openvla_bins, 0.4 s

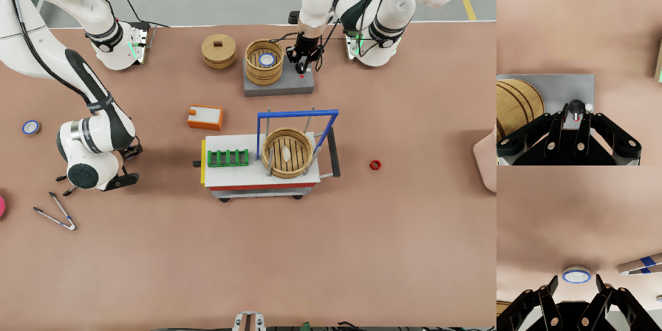R -455 -55 1011, -14 -23 96, -96 27 -8, 84. L 205 -388 1060, 1 34 94, 100 -5 0, 34. Camera 933, -2 -35 -94

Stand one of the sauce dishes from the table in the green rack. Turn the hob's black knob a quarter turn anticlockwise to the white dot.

128 128 128 128 128 128 240 128 128 128 128 128 128 98
